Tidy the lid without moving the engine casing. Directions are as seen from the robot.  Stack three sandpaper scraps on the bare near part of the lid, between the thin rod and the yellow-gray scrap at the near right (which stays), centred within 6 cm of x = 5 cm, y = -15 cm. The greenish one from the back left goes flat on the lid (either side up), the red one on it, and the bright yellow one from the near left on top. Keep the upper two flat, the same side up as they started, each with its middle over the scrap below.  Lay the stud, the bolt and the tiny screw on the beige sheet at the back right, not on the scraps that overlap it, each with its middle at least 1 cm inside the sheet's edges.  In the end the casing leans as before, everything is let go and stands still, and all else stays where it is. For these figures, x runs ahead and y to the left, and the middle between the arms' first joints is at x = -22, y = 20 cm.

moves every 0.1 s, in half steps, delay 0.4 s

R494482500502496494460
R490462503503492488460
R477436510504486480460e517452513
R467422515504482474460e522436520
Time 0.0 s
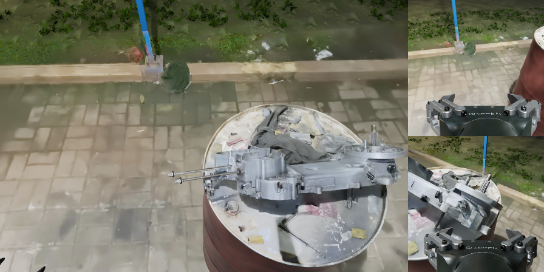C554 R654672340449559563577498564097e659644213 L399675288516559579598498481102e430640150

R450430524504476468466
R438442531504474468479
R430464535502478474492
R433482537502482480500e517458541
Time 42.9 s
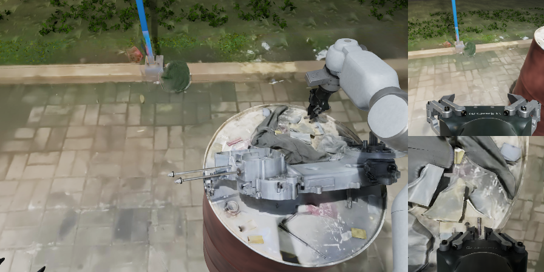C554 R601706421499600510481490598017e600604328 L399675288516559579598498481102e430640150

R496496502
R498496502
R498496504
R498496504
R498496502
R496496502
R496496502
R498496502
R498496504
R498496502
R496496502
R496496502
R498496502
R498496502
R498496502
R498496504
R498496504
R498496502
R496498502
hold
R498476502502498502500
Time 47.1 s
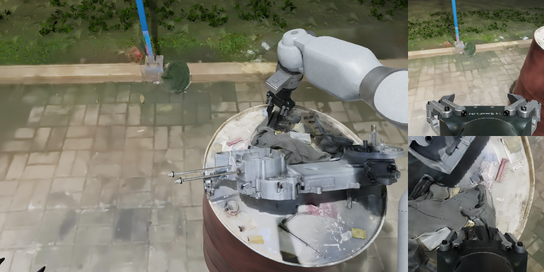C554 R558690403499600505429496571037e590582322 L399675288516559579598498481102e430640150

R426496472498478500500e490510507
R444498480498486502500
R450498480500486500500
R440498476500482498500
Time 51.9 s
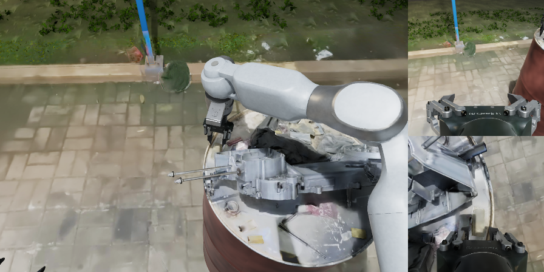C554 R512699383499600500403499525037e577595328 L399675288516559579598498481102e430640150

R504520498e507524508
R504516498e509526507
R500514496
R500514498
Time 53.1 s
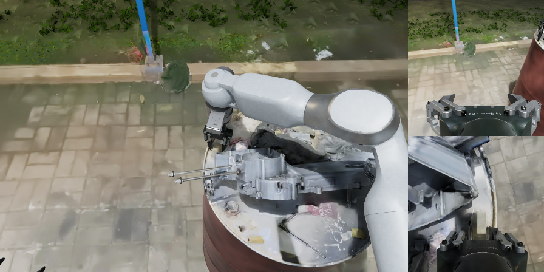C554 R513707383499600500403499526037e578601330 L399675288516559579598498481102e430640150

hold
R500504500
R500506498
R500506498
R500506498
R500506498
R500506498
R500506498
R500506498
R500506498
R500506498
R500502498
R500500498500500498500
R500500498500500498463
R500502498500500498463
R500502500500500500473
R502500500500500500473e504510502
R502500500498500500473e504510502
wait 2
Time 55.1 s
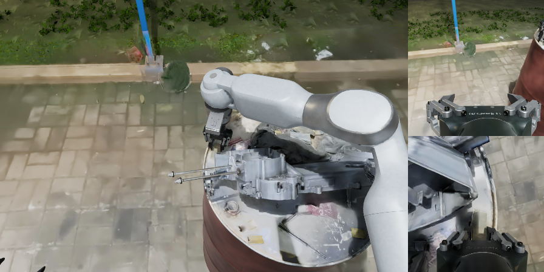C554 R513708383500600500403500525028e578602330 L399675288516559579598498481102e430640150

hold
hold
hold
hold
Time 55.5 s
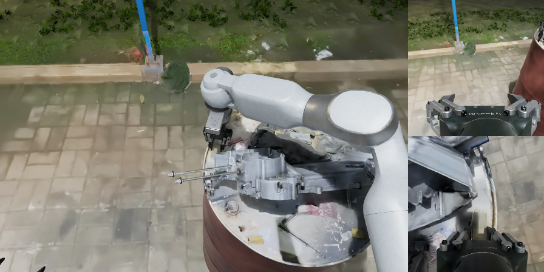C554 R513708383500600500403500526028e578602330 L399675288516559579598498481102e430640150

R502482500
R502460500
R511424509502508500490
R519400515502516502490
R537392515504520502490
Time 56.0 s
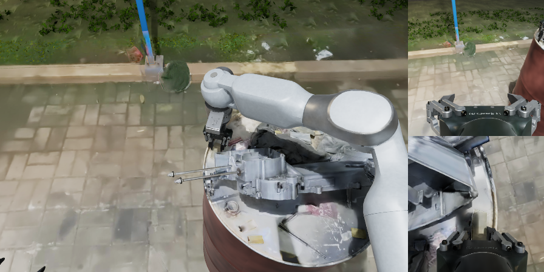C554 R514707382501600499403501526028e579601330 L399675288516559579598498481102e430640150

R551396510504522502490
R568410499502522502490
R582422492502520502490
R579446488502516500490e561442463
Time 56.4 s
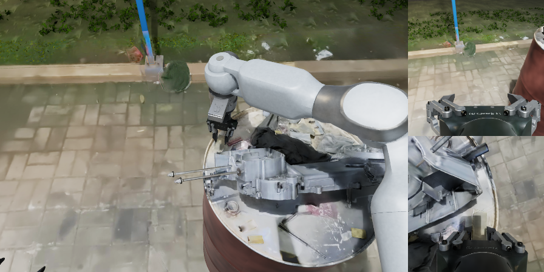C554 R519691384501600499406501534028e584594328 L399675288516559579598498481102e430640150

R571466487502514500490e545446462
R571474487502514498490
R548482492500510500490
R543482491500508500490
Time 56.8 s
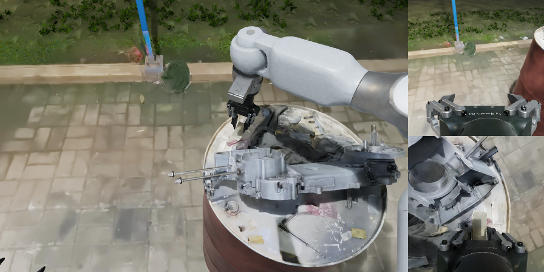C554 R533675382500600499412500547028e596585323 L399675288516559579598498481102e430640150

R555480486500510500490e529460466
R569474487502514500490e535452455
R550482494504508498490
R543484487502508500490
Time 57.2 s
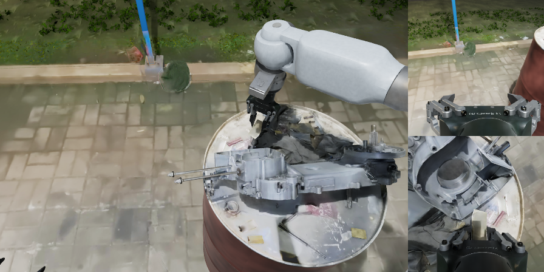C554 R544672380501600499415501553028e604578317 L399675288516559579598498481102e430640150

R554482476500512500490
R568476475502514500490e538466451
R543486485502510500490e513464463
R540486477502510500490
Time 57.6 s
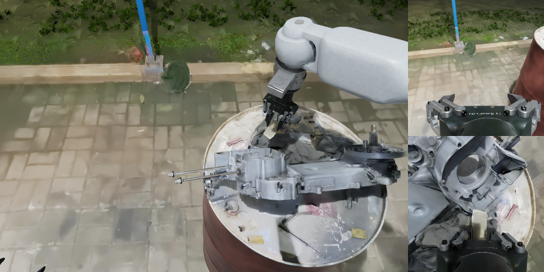C554 R557668376501600499420501559028e611571310 L399675288516559579598498481102e430640150

R547486464500512500490
R557480458500514500490
R536486473500508500490e515472459
R532490468502510500490e511468455
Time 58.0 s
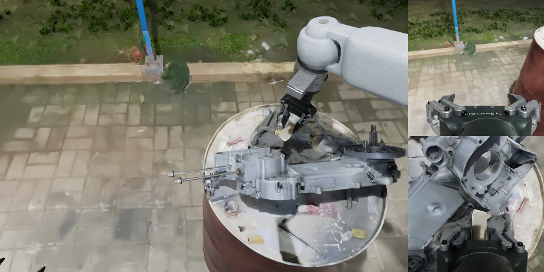C554 R565666372501600500424501565028e617567303 L399675288516559579598498481102e430640150

R541490453502512498490
R544488443502514500490
R527492462500510500490
R521494458500508500490e513478455
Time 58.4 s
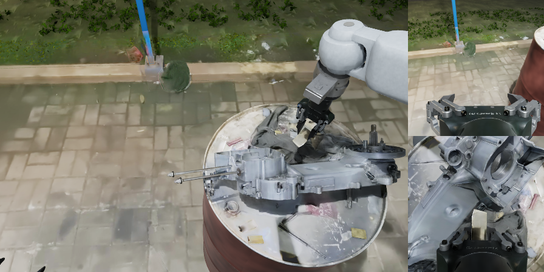C554 R574664365501600499429501571028e624564295 L399675288516559579598498481102e430640150

R526494444502512500490e518476441
R533492435502514500490
R519496456500508502490
R513498455500508500490e511486455
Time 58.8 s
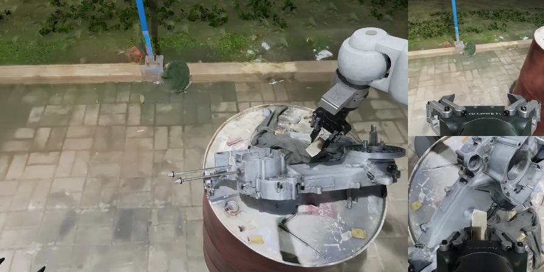C554 R581662355500600499435501576028e630562286 L399675288516559579598498481102e430640150

R516498441502512500490e512482441
R521498430502512498490
R513498455500508500490
R513502455500508500490
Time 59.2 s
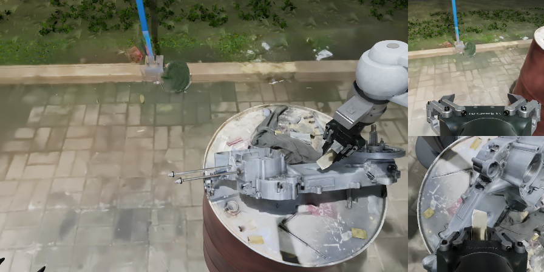C554 R585662345500600499441501581028e634559275 L399675288516559579598498481102e430640150

R518508441502512500490e513494439
R519510428502514500490e514494427
R513504455502510500490
R509520461500510500490
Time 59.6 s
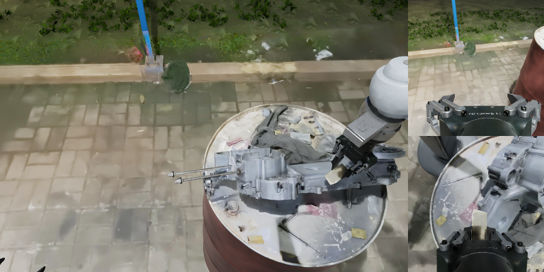C554 R589662334500600499447501585028e637558265 L399675288516559579598498481102e430640150

R513538455500516500490e507502465
R516546443500516500490e511504459
R511526463500510500490
R504538480500510500490
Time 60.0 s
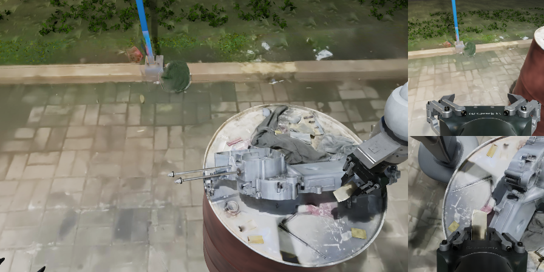C554 R591664323500600500454500589028e639558255 L399675288516559579598498481102e430640150

R505558488502514500490
R506572475500514500490
R505544484500508500490
R501546490498508498490
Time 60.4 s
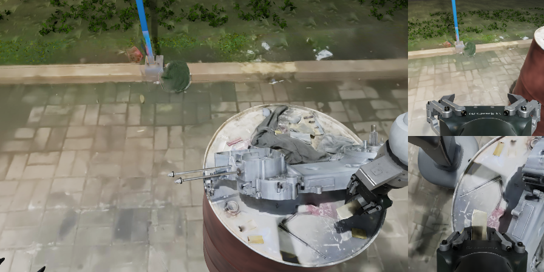C554 R593672316500600500462500593028e641559252 L399675288516559579598498481102e430640150

R502560502502512498490
R500572496500510500490e514526549
R502546494498506500490
R502540494498506500490
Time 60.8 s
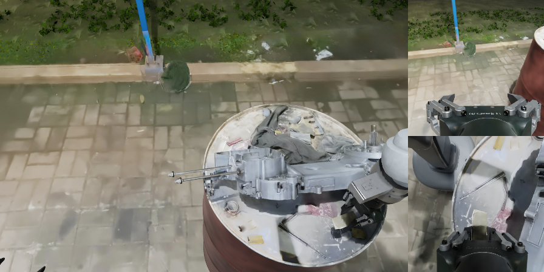C554 R594683314500600500470500595028e643561256 L399675288516559579598498481102e430640150

R502540504502508500490
R500540498500508500490e491502535
R502532498500506498490e482494531
R506526498
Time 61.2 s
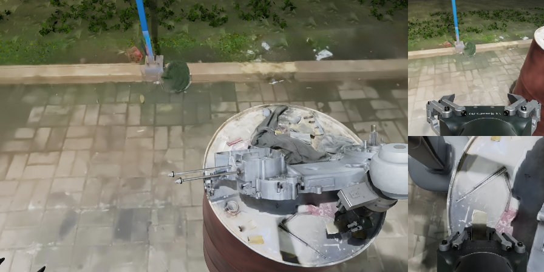C554 R594696313500600500476500597028e644564264 L399675288516559579598498481102e430640150

R502520500500504500490
R500514504
R500512504e477484518
R502512504e471478520
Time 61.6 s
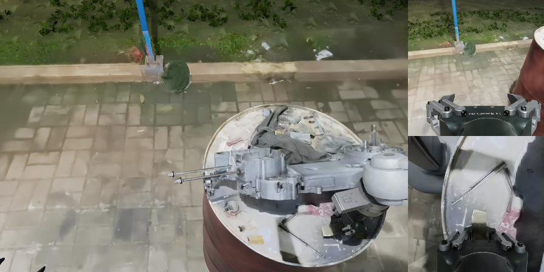C554 R594702313500600499479501598028e643565269 L399675288516559579598498481102e430640150

R506512502
R502512502
R500508504
R500504506502500500514e485490509
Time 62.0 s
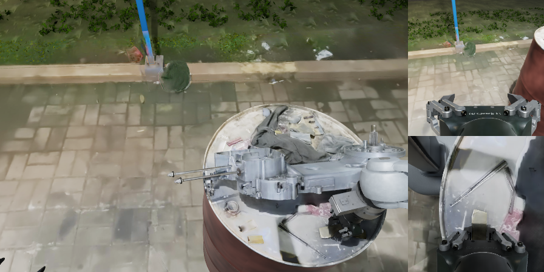C554 R594705313500600500480500598028e642565272 L399675288516559579598498481102e430640150

R500500506502500500513e484488505
R504498504500500498511
hold
R500498504
